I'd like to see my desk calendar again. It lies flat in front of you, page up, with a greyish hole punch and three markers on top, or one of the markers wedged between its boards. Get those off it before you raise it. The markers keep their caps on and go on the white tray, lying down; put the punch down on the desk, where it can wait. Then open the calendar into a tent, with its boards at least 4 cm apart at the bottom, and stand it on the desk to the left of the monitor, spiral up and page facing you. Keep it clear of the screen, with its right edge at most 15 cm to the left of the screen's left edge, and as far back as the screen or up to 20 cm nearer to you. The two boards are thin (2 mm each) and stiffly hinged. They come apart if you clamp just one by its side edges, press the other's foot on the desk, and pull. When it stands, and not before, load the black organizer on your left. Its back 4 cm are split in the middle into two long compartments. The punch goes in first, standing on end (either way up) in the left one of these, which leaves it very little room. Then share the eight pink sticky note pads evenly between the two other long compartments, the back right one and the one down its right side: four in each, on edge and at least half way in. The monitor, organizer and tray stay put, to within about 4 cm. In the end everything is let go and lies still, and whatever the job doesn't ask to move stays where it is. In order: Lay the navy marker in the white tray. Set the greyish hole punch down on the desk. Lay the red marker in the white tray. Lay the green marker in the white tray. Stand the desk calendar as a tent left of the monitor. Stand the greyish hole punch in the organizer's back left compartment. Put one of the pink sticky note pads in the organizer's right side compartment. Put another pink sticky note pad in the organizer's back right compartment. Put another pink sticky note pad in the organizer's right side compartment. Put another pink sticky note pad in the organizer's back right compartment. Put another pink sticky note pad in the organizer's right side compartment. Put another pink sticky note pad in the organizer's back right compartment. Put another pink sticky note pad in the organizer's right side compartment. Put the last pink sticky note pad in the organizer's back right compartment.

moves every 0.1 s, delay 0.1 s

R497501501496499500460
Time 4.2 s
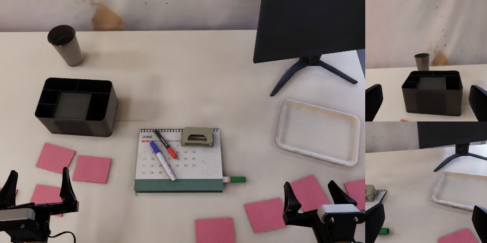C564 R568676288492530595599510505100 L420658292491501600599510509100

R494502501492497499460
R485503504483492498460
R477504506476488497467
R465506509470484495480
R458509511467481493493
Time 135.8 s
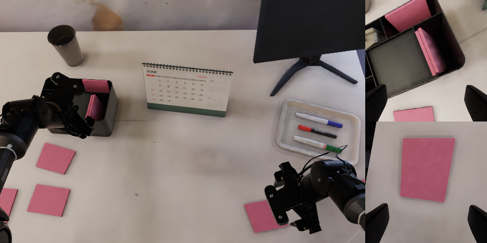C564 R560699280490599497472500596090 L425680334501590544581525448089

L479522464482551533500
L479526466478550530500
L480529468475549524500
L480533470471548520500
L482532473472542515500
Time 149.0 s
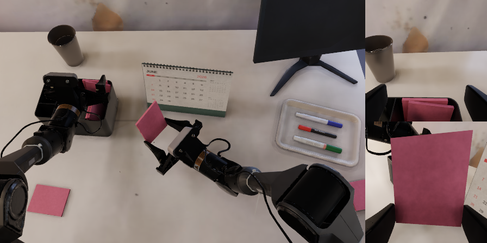C564 R478682325422517560561500580074 L430675364508533594600500491089

L524486467482504507500
L529490467478507505500
L532489466477509504500
L534487464476513501500
L536486462474516500500
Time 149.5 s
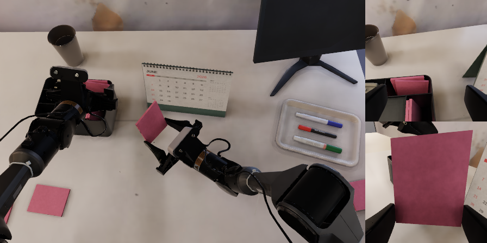C564 R478682325422517560561500580074 L441665350511557581598506483089

L539486461473521496500
L540485460472524493500
L544486458474529490500
L546487457474531488500
L545499462479523491500
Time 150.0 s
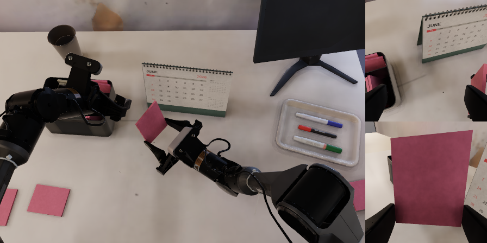C564 R478682325422517560561500580074 L457656334536579550588489454089

L544508467484514495500
L532516478490506498500
L522519487494502499500
L510518494496501500500
L504513499
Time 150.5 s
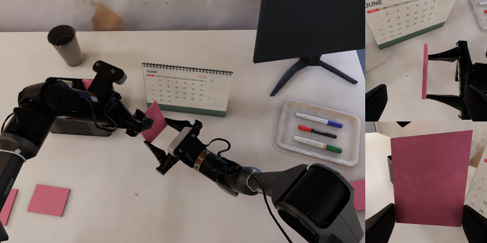C564 R478682325422517560561500580074 L470657324548583529578475443089

L501508501
L501507502
L501507502
L501507502
L501506501
L501504500
L501502500
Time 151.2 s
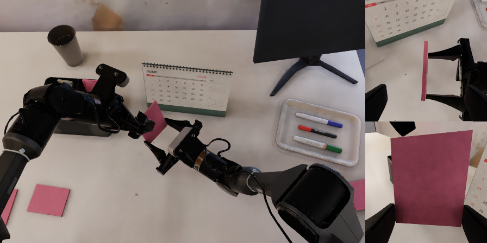C564 R478682325422517560561500580074 L470660323547584528578475443089

hold
hold
hold
L508507508500500500460
L515514516500500500460
L515512516501500500460
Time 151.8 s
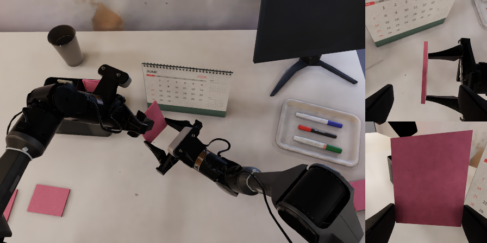C564 R478682325422517560561500580074 L472662324547584527578475443065

L511506514501499499460
L505499509502499499460
L502496505502499499475
L501495503501499499495
L501495503
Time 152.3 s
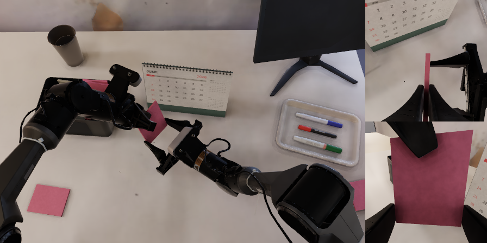C564 R478682325422517560561500580074 L475666327547584527578475442005

L502495503
L502495503
L501495503
L501495503
L501496502
L501497502
L500497502
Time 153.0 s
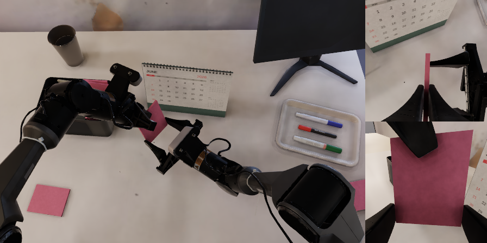C564 R478681325422517560561500579074 L475666328547584527578475442005

L500497502
L500498502
L500498502
L500498501
L500498501
L500498501
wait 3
R499501499500499500517
R499501499500499500517
R500501500500500500511
L499504497502506503496
L499504496502506503496
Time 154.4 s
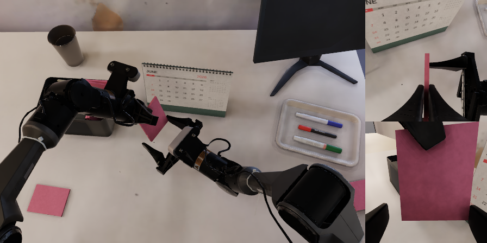C564 R478682325422517560561500579090 L476664329548583529580472448005

L499504496501505503496
L498504497500503502496
L498503497
L499503497
R506497496 L494500501
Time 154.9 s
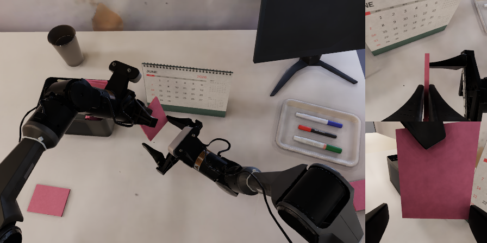C564 R478682325422517560561500579090 L476664329548583529579474444005

R512495492 L489496505
R527493484499501499500 L476491512501496501496
R539489478497502499500 L465487518502492501496
R559495479490508496500 L449486522505481502496
R573502482484514493500 L436485524509472504496
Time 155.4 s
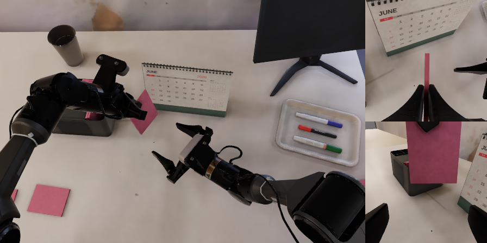C564 R487681318423521560561501579090 L468662333545583534582476448005

R584511484478520491500 L431486525511466504496
R589516484476524491500 L431489526512464504496
R592519484475528494500 L441501523509472503496
R593519484476532496500 L451511519507479502496
R594519483476536499500 L465515514505487501496
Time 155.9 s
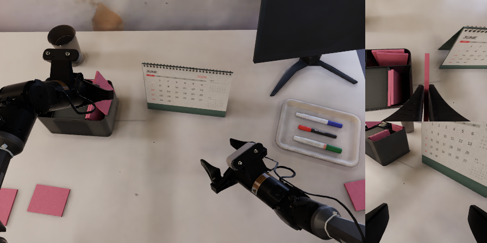C564 R521683310445546570581512557090 L442659343521578559598486483005

R594519482477538501500 L476515510503492501496
R593520480477542503500 L486510507501495501496
R591520479477545505500 L493507505
R589520478475548506500 L496505503
R587519476474551507500 L497505502
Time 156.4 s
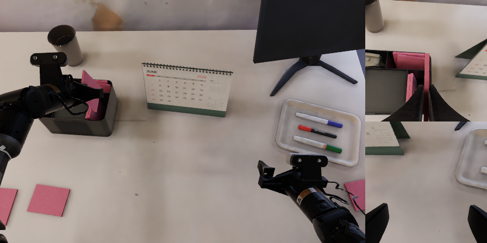C564 R560690303486567573597523498090 L435662346515576564599488491005

R582516477471553509500 L497505502
R580513478469555511500 L497504502
R576512479468553513500 L498503501
R573513477467552515500
R562512479472545515500
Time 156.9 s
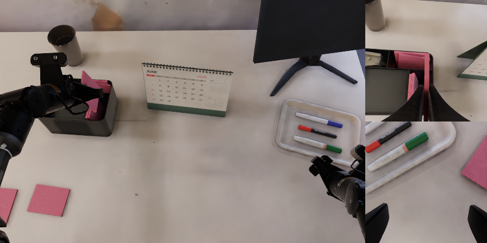C564 R594695295518592536563517424090 L434663346514576563599488492005

R552510480476539515500
R536507484484528512500
R524504488489520509500
R510502492494512506500
R503501495496507504500
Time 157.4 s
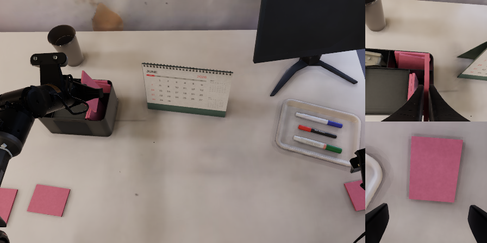C564 R613699290512599504524501403090 L434663346514576563599488492005

R498500495498504503500
R498500496498503502500
R498499496499503502500
R498499496499503502500
R499499497499502502500
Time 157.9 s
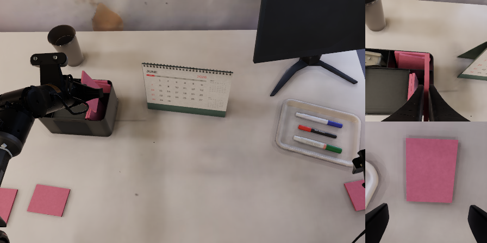C564 R613699289510599501521499402090 L434663346514576563599488492005

hold
hold
hold
hold
L499505500
L498511500
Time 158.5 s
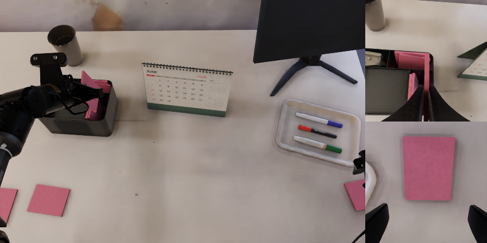C564 R613699288509600501519499402090 L434663346514576563599488492005

L498515499
L499516498
L501514496
L501512495
L501512499497501499496
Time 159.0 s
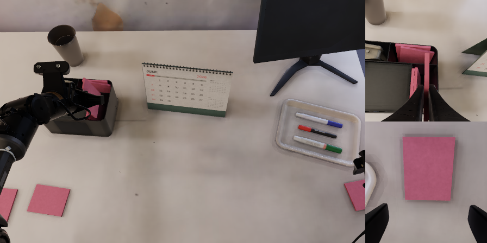C564 R613699288509600501519499402090 L433670345513577562599488493005

L502512504494501500496
L501518508491502500496
L501523509489502500496
L501528507490502500496
L501529504491502500496
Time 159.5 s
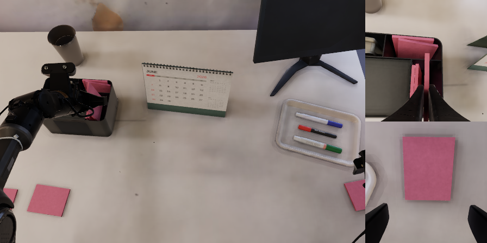C564 R613699288509600501519499402090 L433678347514582555599488493005

L501525502494501500496
L501520502497501500496
L502510502
L502503502
L503500501
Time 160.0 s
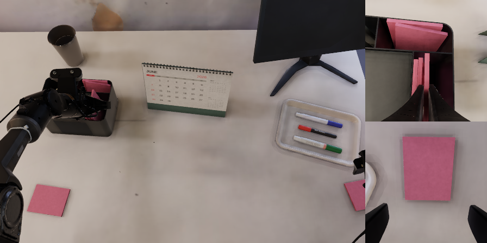C564 R613699288509600501519499402090 L433687348513586549599488494005

L503499500
L503499500
L503499500
L503499500
hold
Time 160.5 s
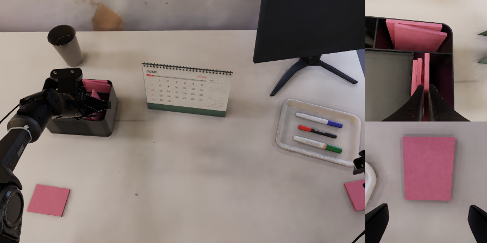C564 R613699288509600501519499402090 L433687348514586549599488493005

hold
hold
L500500500500500500540
L500500500500500500540
L500500500500500500540
